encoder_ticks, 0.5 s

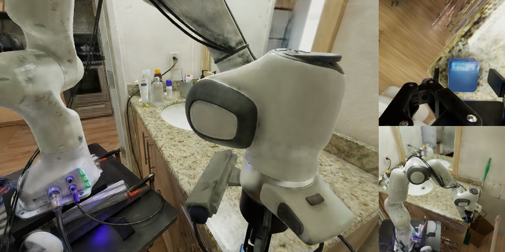R joints -49 19 -26 -130 14 147 -14, 129 -520 19, -2 0 -100, 95 30 -2, 71. Camera -97 -567 382, 67 60 -45, 67 -74 1
1496,2265,1748,569,2212,3721,1886,71

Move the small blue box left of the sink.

1476,2280,1766,583,2228,3723,1866,70
